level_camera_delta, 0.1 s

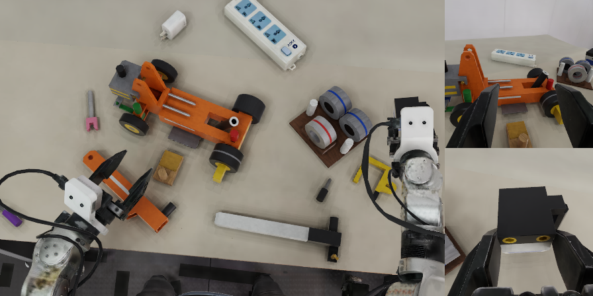R 327 870 338, 17 53 83, 97 -24 -5, 40. L -134 776 233, 59 5 81, 81 -9 -58, 48. Camera 935, 0 95 32, 100 0 0

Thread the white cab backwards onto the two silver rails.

R482475511496493464484 L562497481504489486490
